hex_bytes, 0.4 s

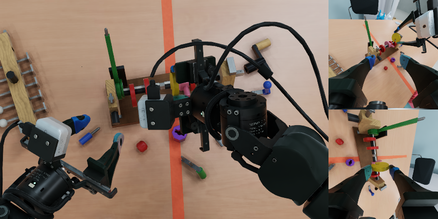R 23 775 282, -40 75 53, -9 -61 79, 39. L -94 756 202, 56 33 76, 83 -24 -50, 56. Camera 918, 0 95 30, 100 0 0

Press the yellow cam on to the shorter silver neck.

8167BCA697DF7C07A5FFF7F648161D7C7B0DBB261F
